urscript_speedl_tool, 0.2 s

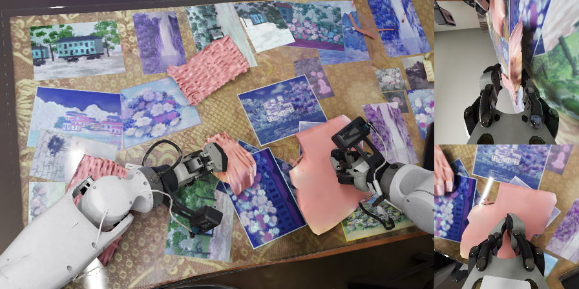R 396 809 244, -38 79 48, 79 0 61, 0. L 140 810 230, 83 34 44, -30 94 -16, 39. Camera 853, 17 94 31, 98 -18 0

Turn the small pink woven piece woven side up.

speedl(in_tool([0.000, 0.000, 0.000, 0.00, 0.00, 0.00]), a=5) # right
rq_move(255) # right
speedl(in_tool([-0.003, -0.027, -0.012, -0.45, 0.01, -0.03]), a=5) # left
rq_move(86) # left
